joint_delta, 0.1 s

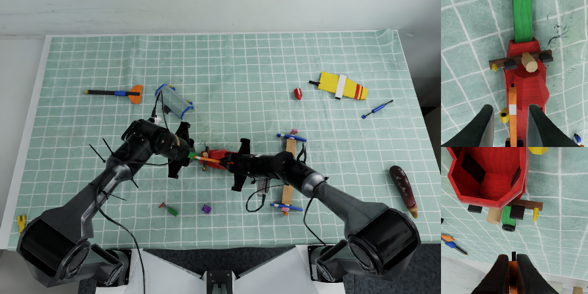R joints 33 90 -44 74 23 66, 269 -17 109, 30 65 -70, -95 20 -22, 6. L joints -31 90 -71 -12 58 -102, 279 79 156, 15 -29 -95, 95 -23 22, 20. Camera 6 0 928, 36 -1 -93, -2 -100 0

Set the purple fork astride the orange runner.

R500500500500500500494 L499500504496499500499
